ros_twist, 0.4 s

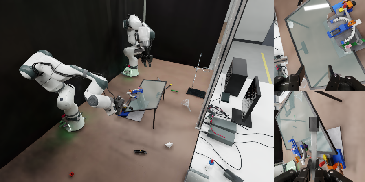R 397 -343 294, 5 76 -65, -3 -65 -76, 10. L 412 82 449, 31 -27 -91, -89 26 -38, 52. Camera 954 -1103 1122, -39 70 -60, 88 48 0

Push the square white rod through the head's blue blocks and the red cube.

right_twist: {linear: {x: -0.050, y: 0.096, z: 0.041}, angular: {x: 0.12, y: -0.14, z: 0.29}}
right_gripper: {position: 0.000}
left_twist: {linear: {x: -0.028, y: -0.062, z: 0.021}, angular: {x: 0.01, y: -0.09, z: -0.35}}
left_gripper: {position: 0.051}
